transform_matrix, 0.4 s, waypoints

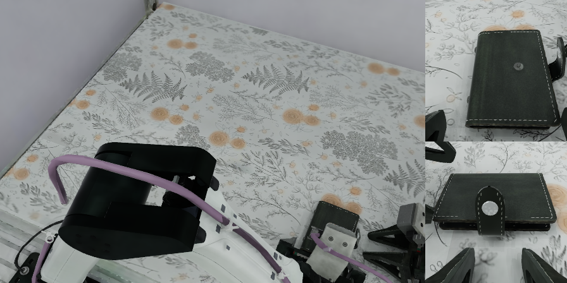R 279 -118 16, 0 91 -42, 100 0 -2, 38. L 220 -39 34, 86 2 -51, 1 -100 -3, 86. Camera -119 -4 703, 56 26 -78, 42 -91 0
right matrix: 0.019 1.000 -0.004 0.279 0.417 -0.004 0.909 -0.118 0.909 -0.019 -0.417 0.016; gripper: 0.038
left matrix: 0.509 0.007 0.861 0.220 -0.021 -1.000 0.020 -0.039 0.860 -0.028 -0.509 0.034; gripper: 0.086

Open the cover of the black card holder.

right matrix: 0.005 1.000 -0.011 0.278 0.408 0.008 0.913 -0.110 0.913 -0.009 -0.408 0.016
left matrix: 0.669 -0.059 0.741 0.213 0.192 -0.949 -0.250 -0.008 0.718 0.309 -0.623 0.089; gripper: 0.079
